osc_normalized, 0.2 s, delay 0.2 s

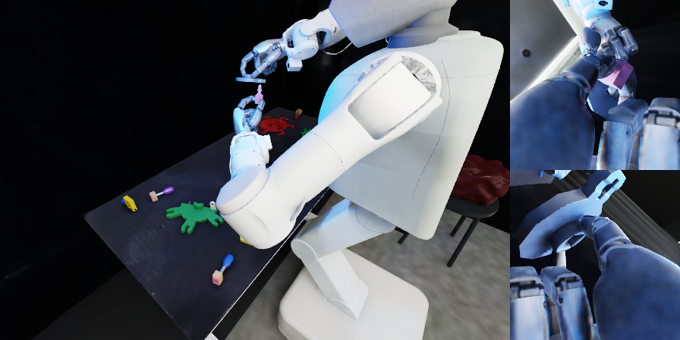R 474 24 380, 0 78 -62, -98 13 16, 33, tips -48 -73 201, -47 -118 202, -26 -75 100, -5 -78 93, 13 -85 83. L 411 48 316, -4 -91 41, 97 -13 -20, 9, tips -39 87 192, -40 104 193, -25 77 99, -4 79 94, 15 84 84. Camera -80 660 622, 51 -60 -62, -77 -64 0

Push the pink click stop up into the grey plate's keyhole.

[0.000, 0.000, 0.000, 0.000, 0.000, 0.000, 1.00, 0.000, 0.000, 0.000, 0.000, 0.000, 0.000, 0.000, 0.000, 0.000, 0.000, 0.000, 0.000, 0.000, 0.000, 0.000, -0.002, -0.003, 0.010, 0.000, 0.000, 0.000, 1.00, 0.000, 0.000, 0.000, 0.000, 0.000, 0.000, 0.000, 0.000, 0.000, 0.000, 0.000, 0.000, 0.000, 0.000, 0.000]
